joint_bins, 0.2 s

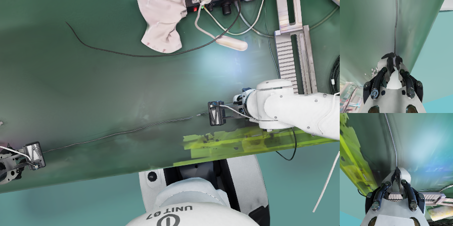R joints -37 -23 4 -122 -46 -19 62, 242 -214 26, 2 14 -99, 99 -12 0, 2. L joints -89 -24 124 -119 61 -32 -11, 247 441 138, 8 -6 -99, -100 0 -8, 2. Camera 295 -79 857, -3 11 -99, -25 -96 -9

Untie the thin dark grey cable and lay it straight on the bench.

127 144 126 130 117 110 110 0 164 170 88 135 134 115 88 0
